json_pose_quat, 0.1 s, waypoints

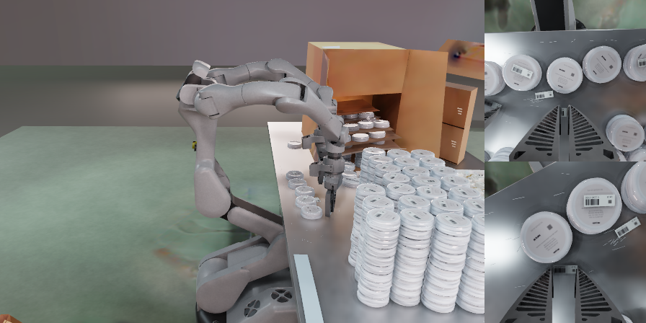R 250 -180 20, 0 0 -100, 50 87 0, 43. L 252 23 81, 0 0 -100, 8 100 0, 15. Base. Camera -181 -1719 809, 4 94 -34, 100 -4 0
{"right": {"position": [0.250, -0.180, 0.020], "rotation": [0.001, 0.256, 0.967, -0.001], "gripper": 0.043}, "left": {"position": [0.252, 0.023, 0.081], "rotation": [0.001, -0.042, -0.999, 0.001], "gripper": 0.015}, "base": [0.000, 0.000, 0.000]}

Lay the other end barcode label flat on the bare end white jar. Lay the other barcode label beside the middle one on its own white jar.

{"right": {"position": [0.250, -0.180, 0.015], "rotation": [-0.002, 0.251, 0.968, -0.004], "gripper": 0.044}, "left": {"position": [0.252, 0.024, 0.080], "rotation": [0.003, -0.041, -0.999, 0.000], "gripper": 0.017}, "base": [-0.001, 0.000, -0.001]}
